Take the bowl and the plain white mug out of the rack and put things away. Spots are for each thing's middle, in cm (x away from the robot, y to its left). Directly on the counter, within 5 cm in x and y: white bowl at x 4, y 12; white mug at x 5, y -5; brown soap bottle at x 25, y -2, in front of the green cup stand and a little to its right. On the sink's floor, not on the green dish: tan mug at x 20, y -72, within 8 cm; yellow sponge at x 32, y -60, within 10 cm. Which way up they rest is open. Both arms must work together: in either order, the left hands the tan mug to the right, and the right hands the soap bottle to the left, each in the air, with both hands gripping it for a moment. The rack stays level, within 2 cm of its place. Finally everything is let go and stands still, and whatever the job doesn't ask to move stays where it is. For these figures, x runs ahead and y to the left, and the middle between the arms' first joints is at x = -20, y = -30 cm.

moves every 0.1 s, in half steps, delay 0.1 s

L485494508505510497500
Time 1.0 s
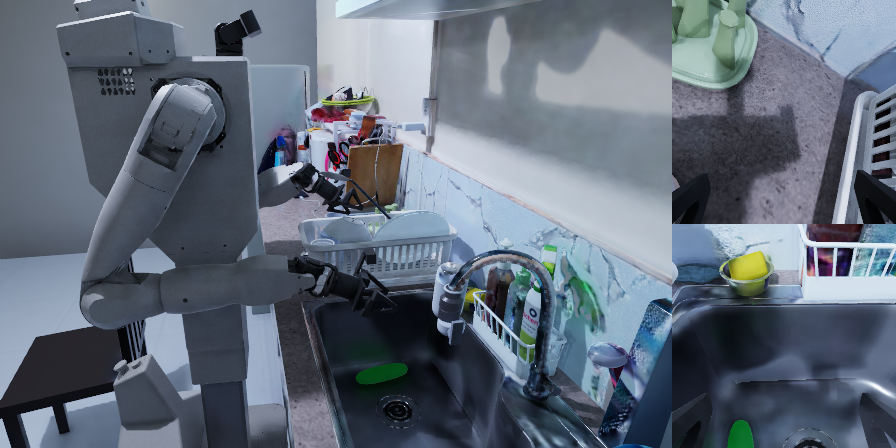C520 R533637491592538511513497401089e376625475 L516622615578562512545459420089e375631599

L471488516509520491500
L451486529518528490500e405438652
L441488534522530491500e392412676
L439488534522538487500e384384685
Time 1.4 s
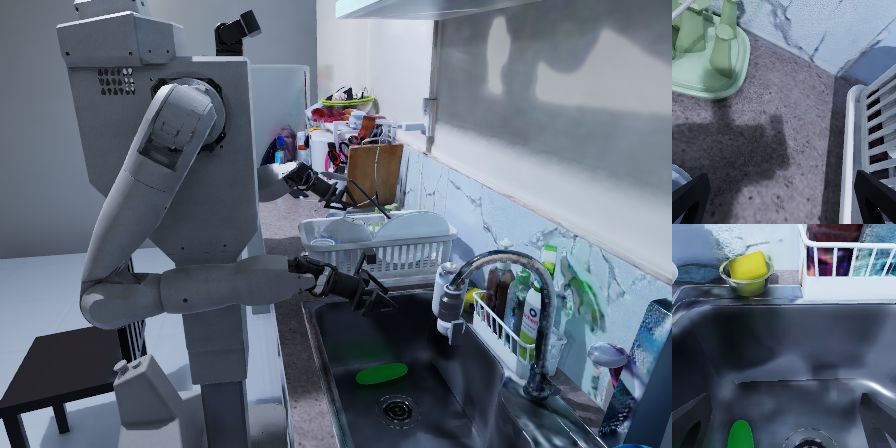C520 R533637491592538511513497401089e376625475 L512619618582557506533462414089e366626611

L430484536523544483500e374358684
L422502549527550482500e370338671
L418514553529554480500e371330651
L415526558531558480500e381332624
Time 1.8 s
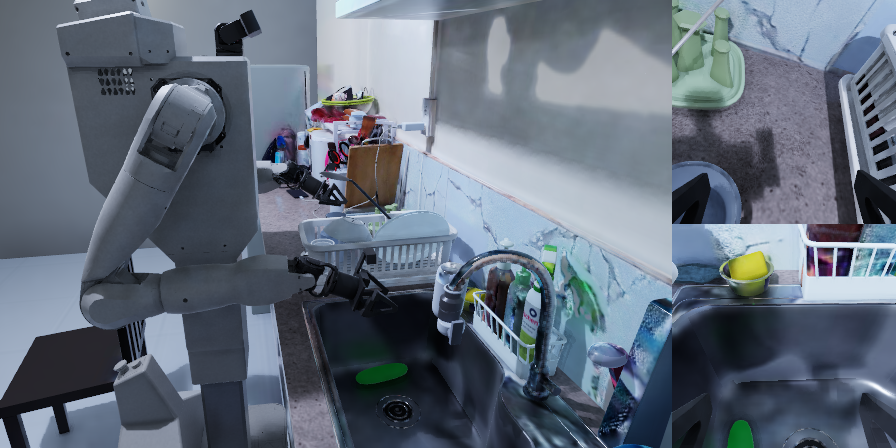C520 R533637491592538511513497401089e376625475 L505617622587549497516467407089e352613630

L410536560533562481500e391342597
L407546567535564481500e405358573
L405552567533562481500e418382547
L419546555528550488500e439422517
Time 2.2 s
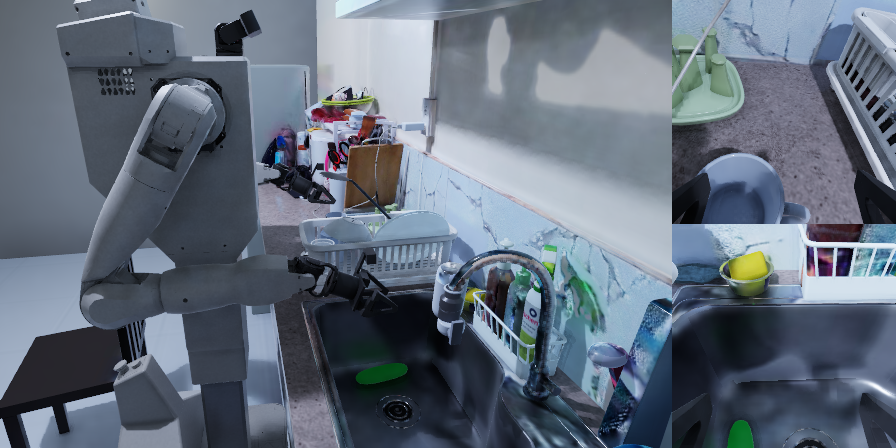C520 R533637491592538511513497401089e376625475 L497618629590540482491478403089e340597641

L428548550523542491500e456452498
L447540543515526494500
L467528534509514495500
L480516523507510495500e495522467
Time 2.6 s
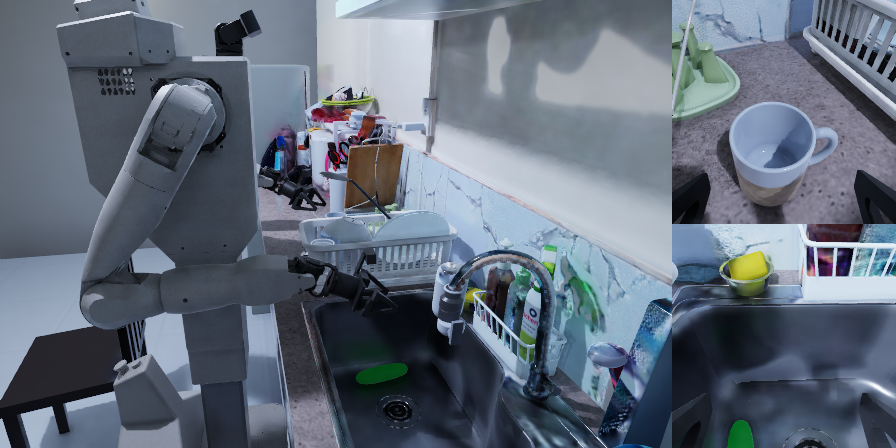C520 R533637491592538511513497401089e376625475 L485626637586538465465492407089e332588642

L489508517507508497500e499540449
L493508517503502496500
L493508519501502496500
L493506517505504497500e507532463
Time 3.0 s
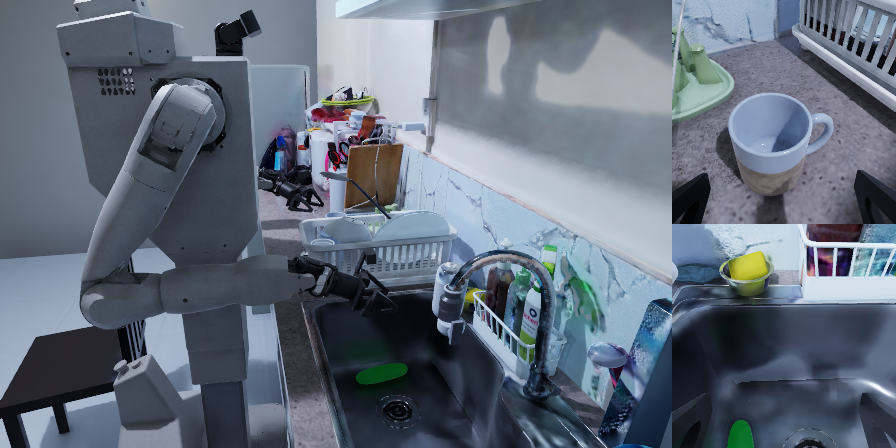C520 R533637491592538511513497401089e376625475 L483626639584537460458496409089e332592637

L491508519505504497500e509544449
L493506517501502494500
L498506514
L501502510e510526473
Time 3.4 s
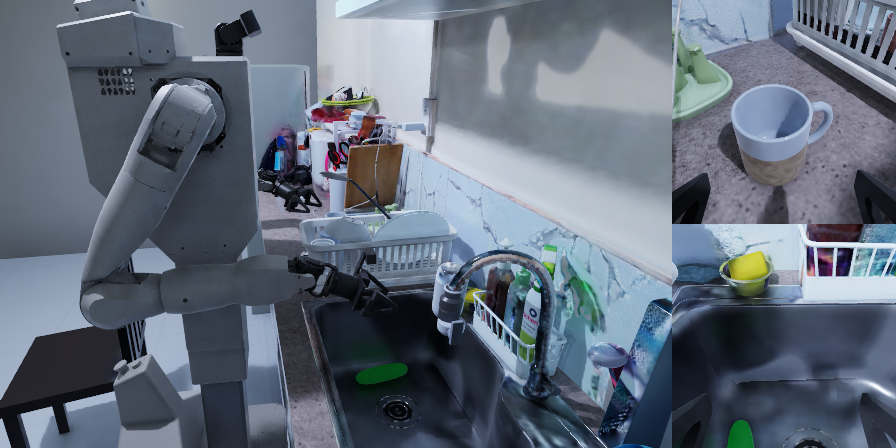C520 R533637491592538511513497401089e376625475 L481628641583536457455499411089e333597631

L501500506e510526473
L505498507
L503500507
L503502507
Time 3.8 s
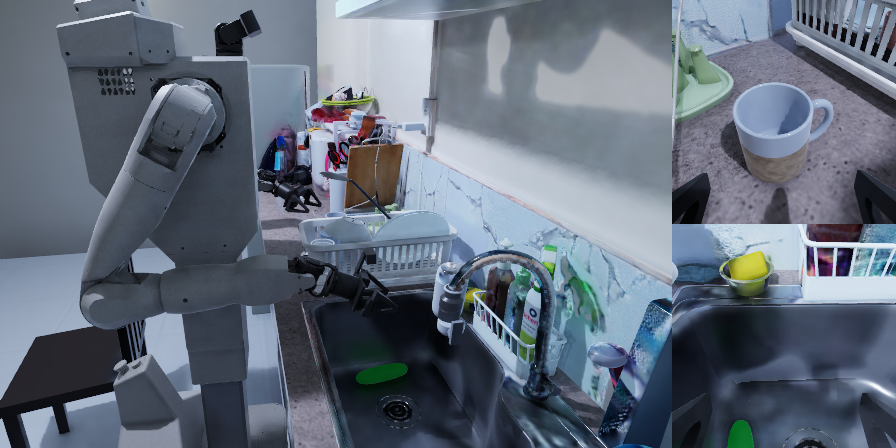C520 R533637491592538511513497401089e376625475 L480628641583536457454500411089e333599628

L501502504
hold
hold
hold
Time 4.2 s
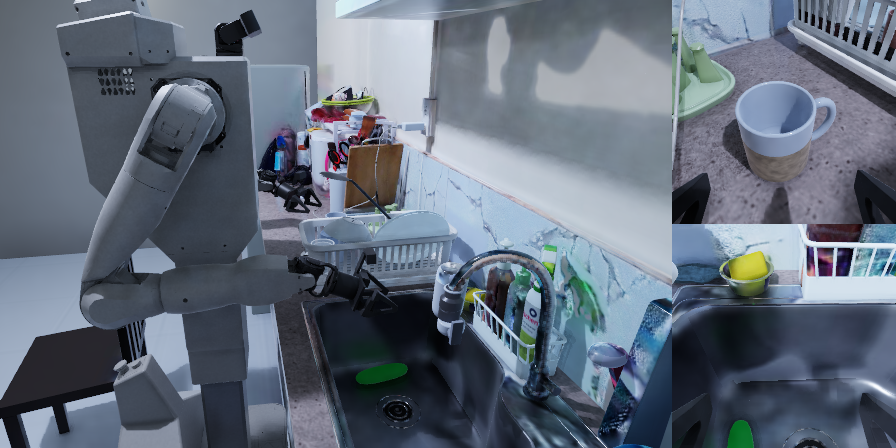C520 R533637491592538511513497401089e376625475 L481628642583536457454500411089e334599629

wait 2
L512520500499510496500
L526540502495520491500
L538554503494528489500e569548528
L545550509494528487500e579552528
L555542498496522487500
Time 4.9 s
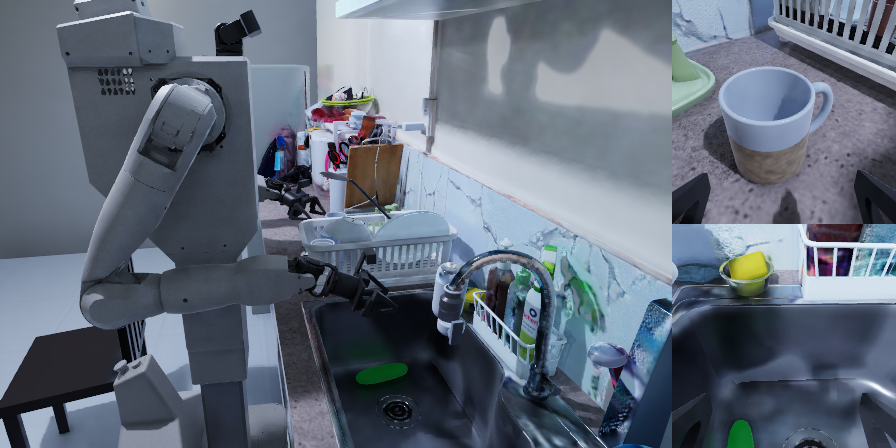C520 R533637491592538511513497401089e376625475 L484636641578530445442499418089e341604633

L554540488497516492500
L536516491499510494500
L530506488501506496500
L527506484
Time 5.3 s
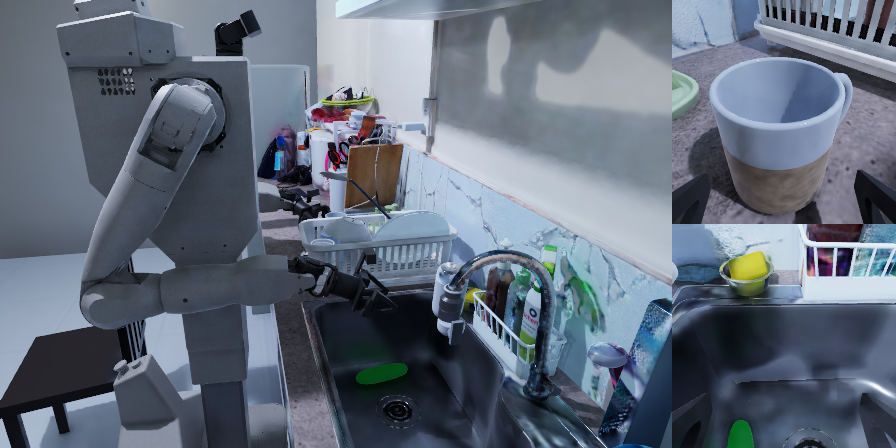C520 R533637491592538511513497401089e376625475 L493643639573525437435499424089e353611636

L526508477
L518502484
L516502490
L513504492
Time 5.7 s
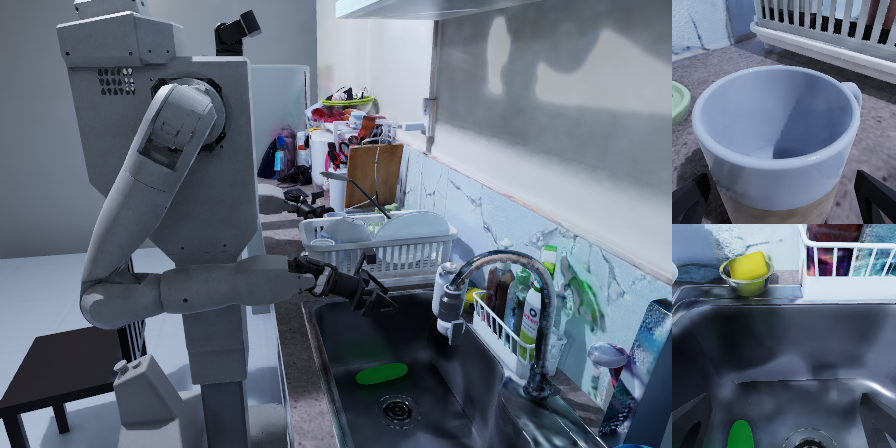C520 R533637491592538511513497401089e376625475 L497644636573524436434500425089e356612636

L514504490
L512504488
L512504490
L512506490
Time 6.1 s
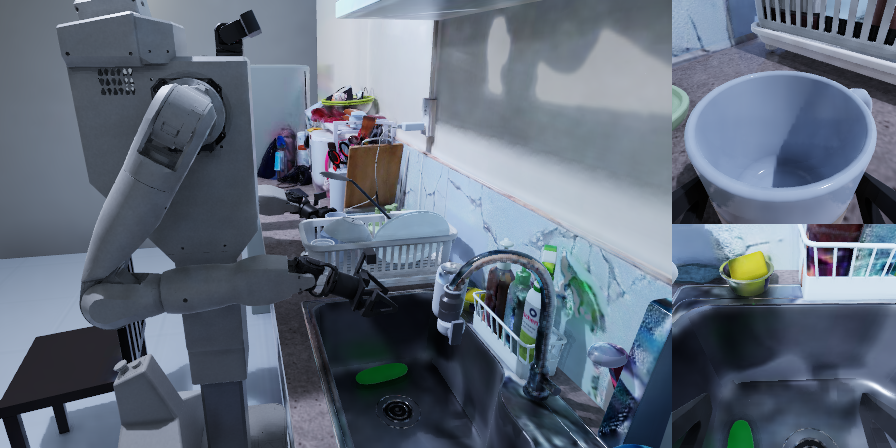C520 R533637491592538511513497401089e376625475 L499645634573524436434501425089e358614636

L509504493
L505502497500500500460
L500500500500500500460
L500502500500500500460
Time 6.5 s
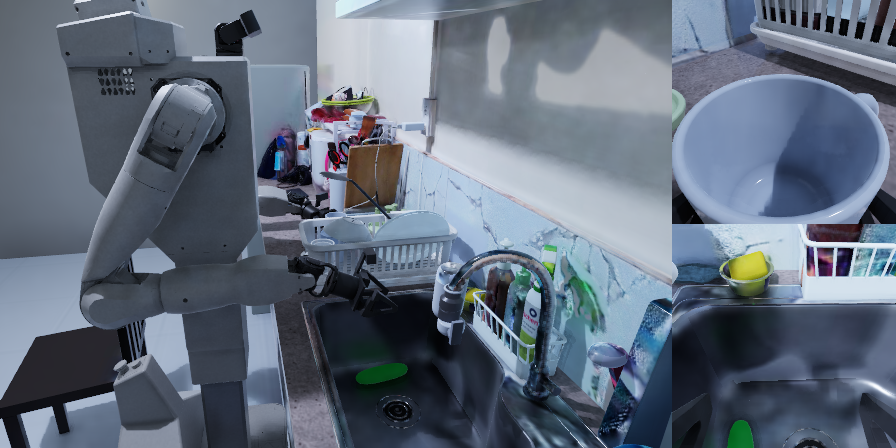C520 R533637491592538511513497401089e376625475 L501645633573524436434501425079e359614636

L500502500500500500460
L500502500500500500460
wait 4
R500478502502496498500 L498466498
R497454506503492494500 L496432497
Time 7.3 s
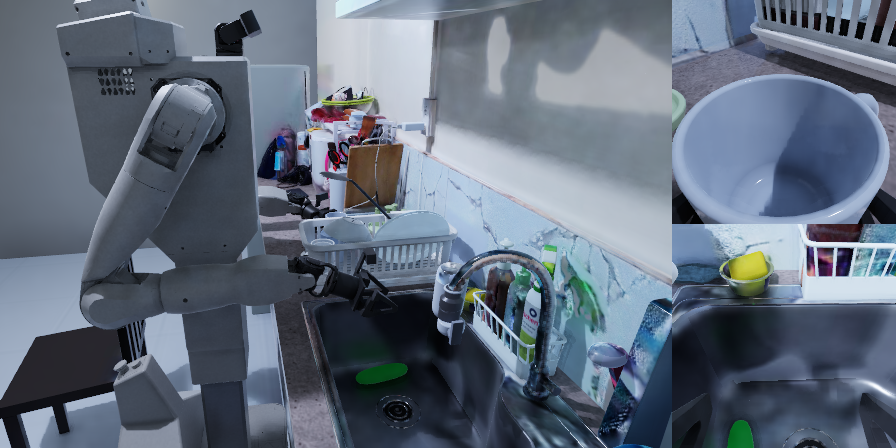C520 R533637491592538511513497401089e376625475 L501645633573524436434500425079e359614636

R497434506503490492500 L497394492503500496490
R495428503503490492500 L501368482503502490490
R493426505503488492500 L503368466510504487490
R493422507503488490500 L507370454515504482490e488478527
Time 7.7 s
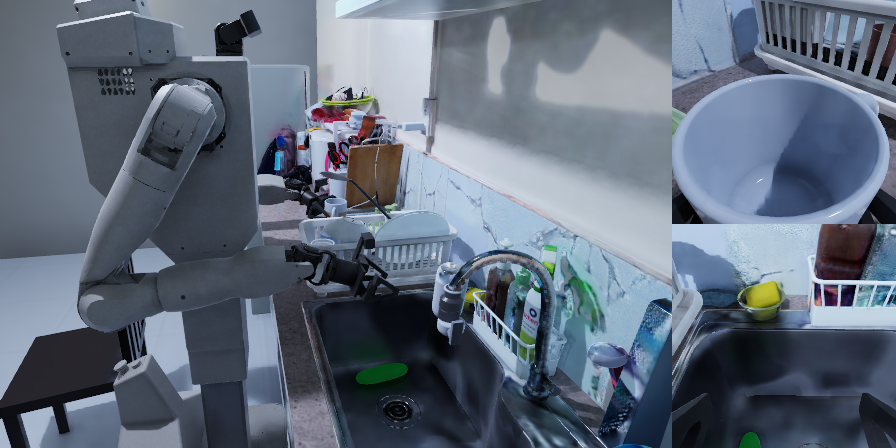C520 R533625493593533518519499402089e376625471 L500629632574527438435502424079e356611637

R493420507503488490500 L508376447519506479490e492480525
R495420507505488491500 L508378445522506477490
R495420509505486491500 L508380447522504477490
R497418510503486490500 L508378445520504475490
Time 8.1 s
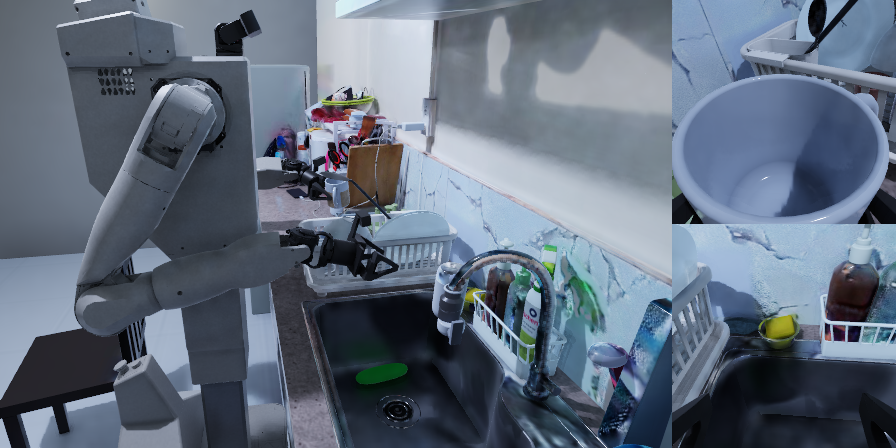C520 R531610494592527527527501404089e378625467 L502607624576525440435520427079e355609641

R498416516503486490500 L508374443522506475490
R499416518503486490500 L512372445522506475490e534488547
R501416522506486489500 L515378441522506475490e543486555
R501418524506488489500 L517388438524506475490
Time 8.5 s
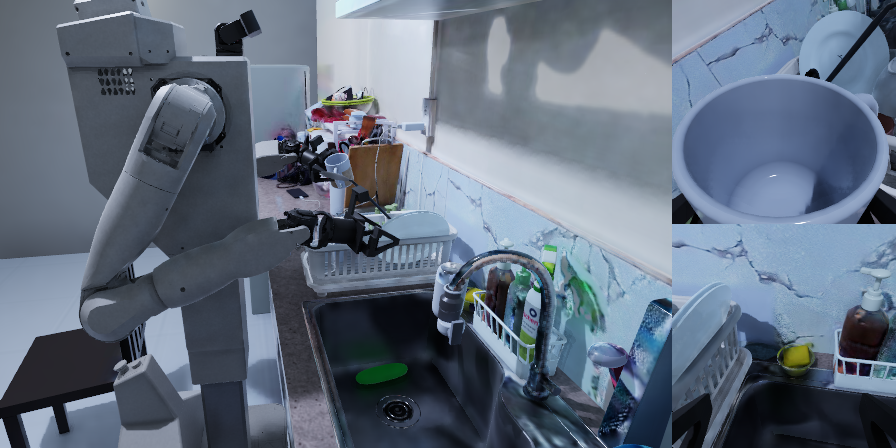C520 R531597497591522535536502407089e382626463 L504589615578523442437537431079e358608645

R501422533506486489492 L519408440519504479490
R500422538504486488492e554512479 L520420444517504480490
R502428539504486488492e556512478 L524434447515504482490
R502432541503486490500 L526436445515504480490
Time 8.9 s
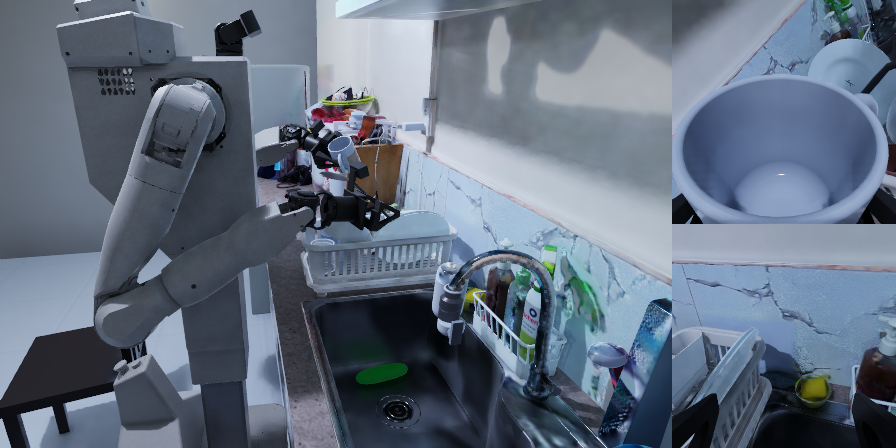C520 R531581503588513545545503411080e391629461 L509572604579521443442554439079e370607655

R503440537503488490494 L529440442515504480490
R502442539505488491500 L531444440515504480490
R503452537505490493493 L535450442515504482490
R503456537503492492500e548504487 L537452443515502482490e591482540
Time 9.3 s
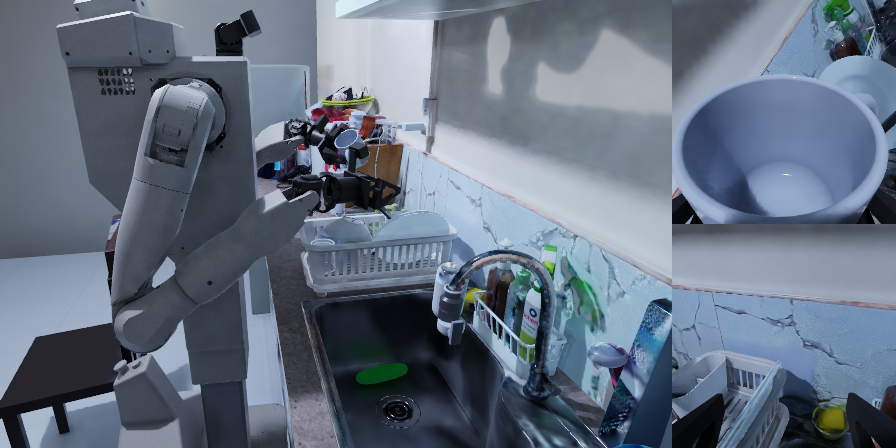C520 R532570510585507552552503414073e401631460 L515566593580519443446565446079e384606661

R503458537503492492494e547502483 L539456441515502482490e596484532
R503460535501490492500 L541460439515502480490
R503460533503492492493 L547460438515502480490e606496509
R503462535503492494495 L550460434513500480490e611500500
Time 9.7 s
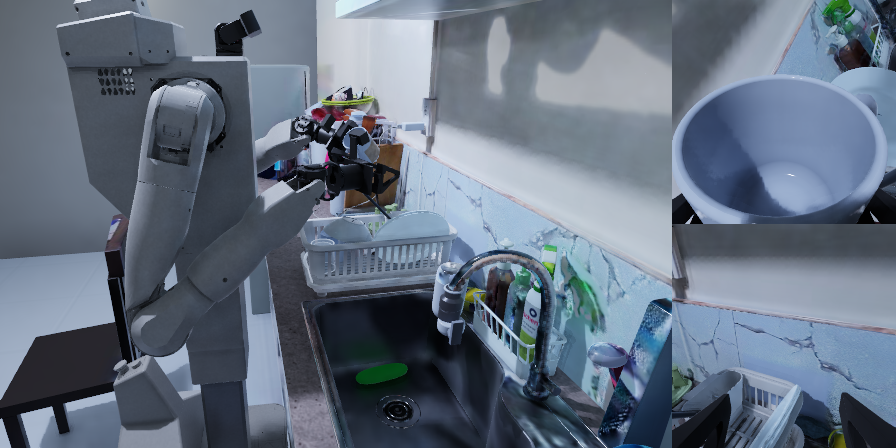C520 R532564516583503556556502417066e409632458 L521563584580519443449572452079e397605666

R503462537503492494493e551502495 L553458429515500478490e618502493
R505460535503492492500e554500490 L555458425516502476490e624504484
R505460535503490492494 L558456420516502476490e627504476
R506464531503492494500 L558454420516502476490e627502472
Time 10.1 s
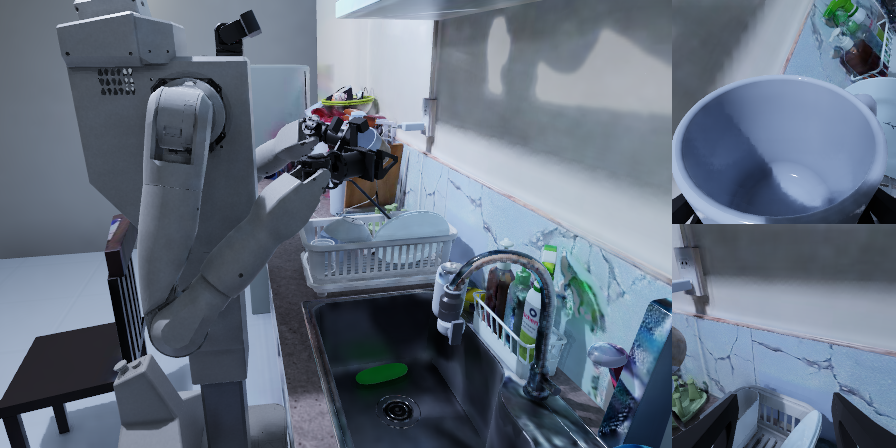C520 R532556524579498562562501421056e418632459 L529561573581518444454579460079e414606665

R505476521503496496500 L545458440511500479490e598500476
R503480519503496496500e531494484 L541458443511502481490e590498477
R504482517e532492476 L533460454508502485490
R501482520501494496500 L525462467504500486490
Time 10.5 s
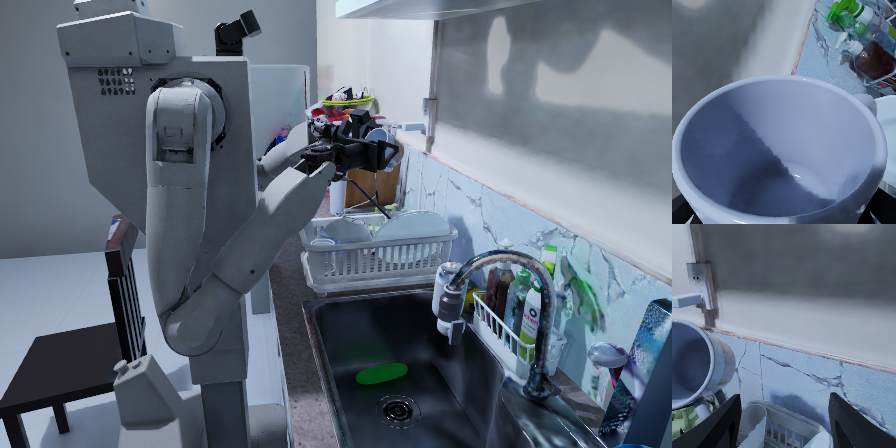C520 R533551529576495564564502424053e425632459 L537559562581516444460586467079e429606661

R503482510 L515470480502500488490
R503490510500498498493 L511478481501500492490
R502492512500496498493e521494483 L511480483503500492490
R503490510e522492477 L510478485503500492490
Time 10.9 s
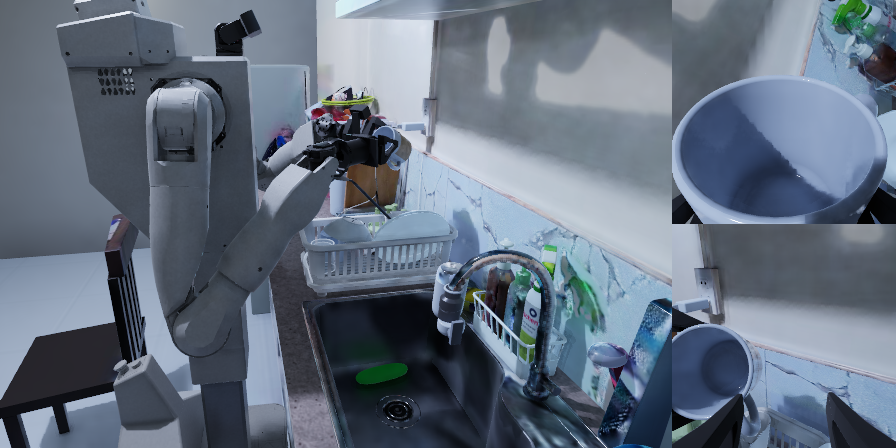C520 R533548532575493566566500425048e429631457 L540557557582514444464588469079e436606658

R503492507 L508476487501500492490
R503492507 L508478489501500492490
R501490508502498498500e517492482 L506482487501500492490
R501490506e520490477 L506480489501500492490
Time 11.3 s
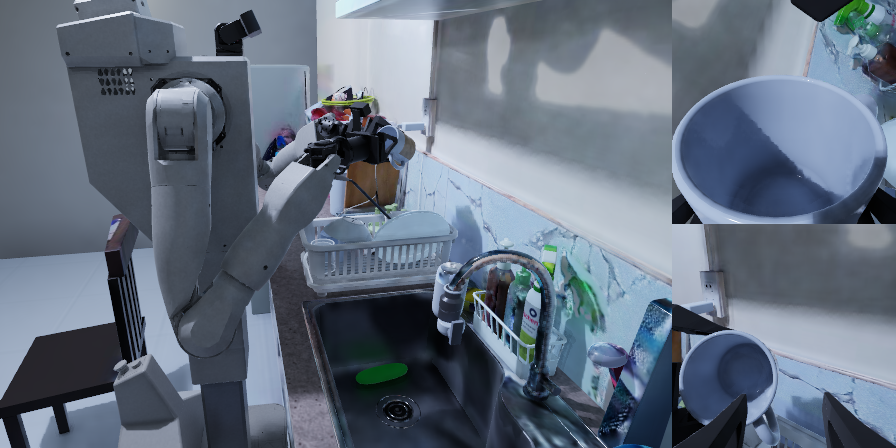C520 R533547533574492567567500426045e432630454 L542556555582514445466589471079e440606656

R501496504 L503480492499500494490
L500480498
L496484499
L496484501
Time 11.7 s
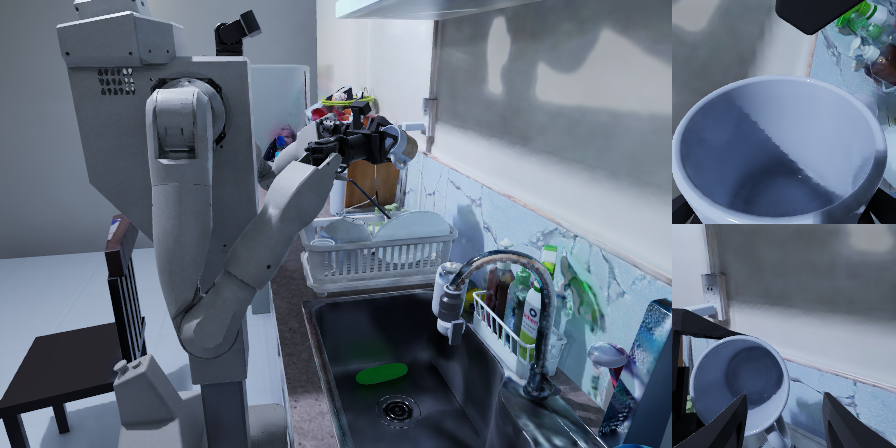C520 R533546534574492567567500426045e434629452 L543555553582513444466590472079e441606655

L498484502
L498486502
L498490500
L498494498
L498496500
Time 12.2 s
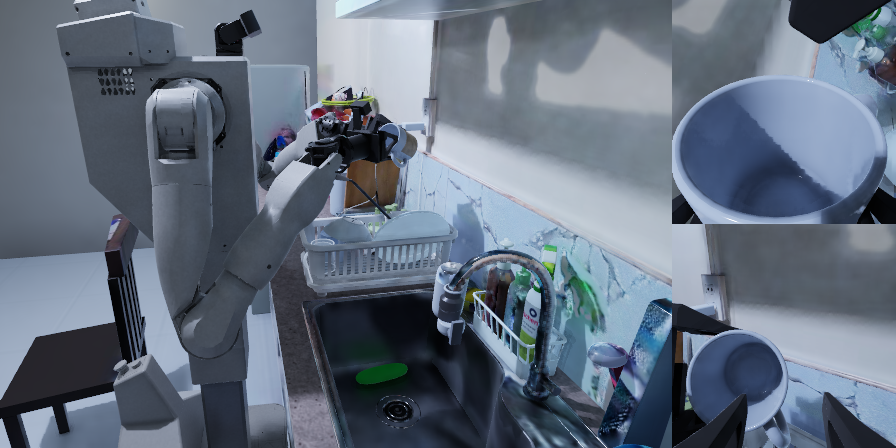C520 R533546534574492567567500426045e434629452 L543554554582512445468590471079e441606655

hold
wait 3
R514500514
R526502528
R523498522e535494497
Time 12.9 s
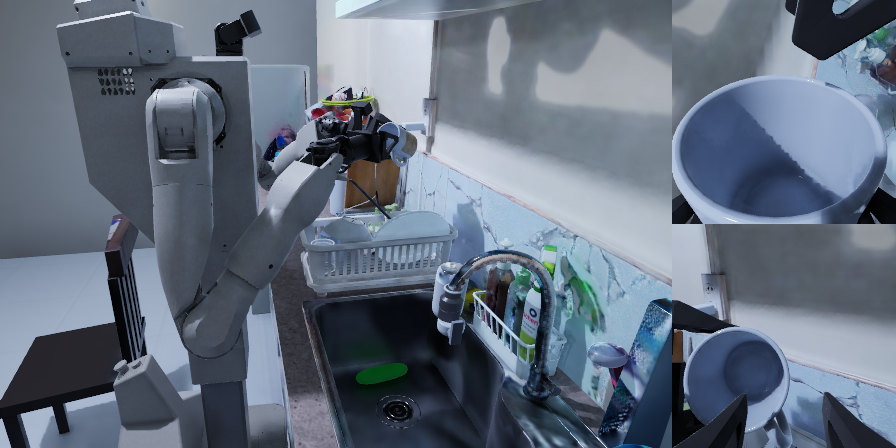C520 R534547536573492568568500426045e436629452 L543553554582511445468590471079e441606655

R520496513e532490490
R518500517
R522500515
R518498515
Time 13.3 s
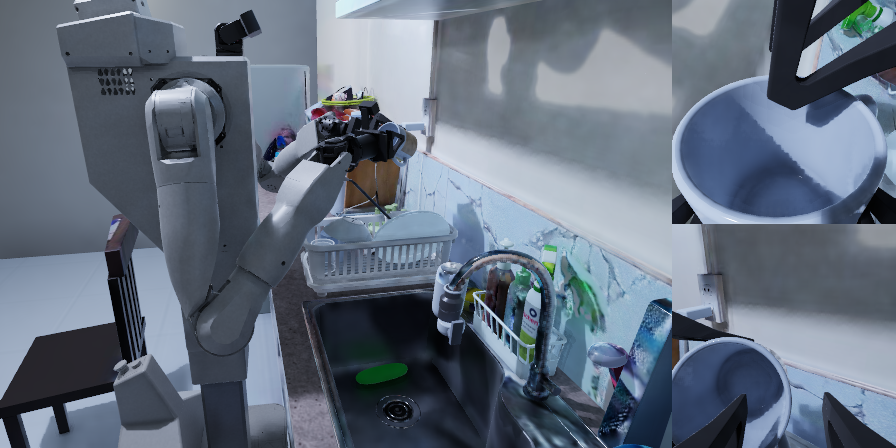C520 R539547540573492568568500426045e442628452 L543553554582511445468590471079e441606655

R515498510e523492491
R513498510e523490483
R511500510
R513500506
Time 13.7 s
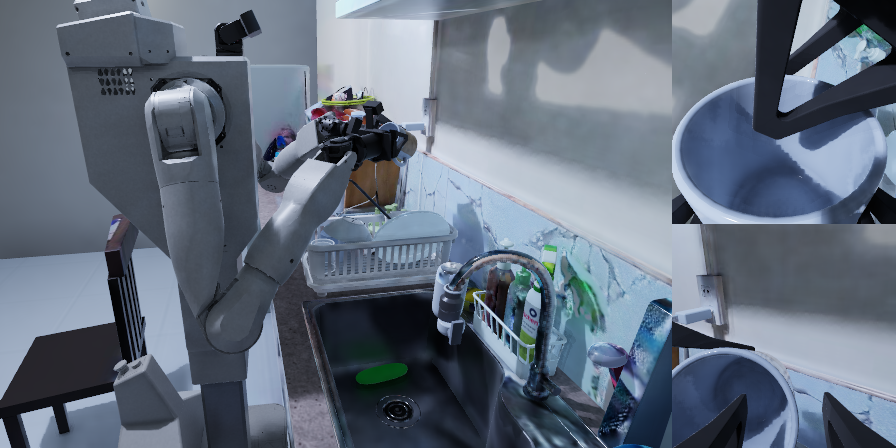C520 R541547543573492568568501426045e446627452 L543553554582511445468590471079e441606655

R513500508
R507500507e516492488
R504498503500500500460e512492486
R500498500498498500460
